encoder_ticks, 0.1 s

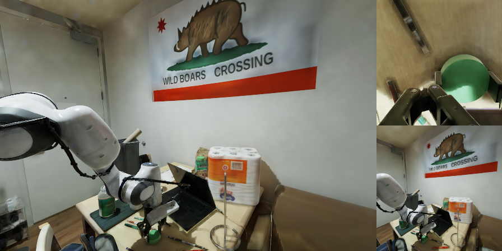R joints -35 43 25 -113 -32 149 -72, 586 -91 12, 0 0 -100, -99 13 0, 60. Camera 233 -629 599, 74 66 -12, 66 -75 -2
1653,2533,2327,758,1680,3743,1231,60

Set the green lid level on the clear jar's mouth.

1642,2509,2341,747,1693,3729,1224,20
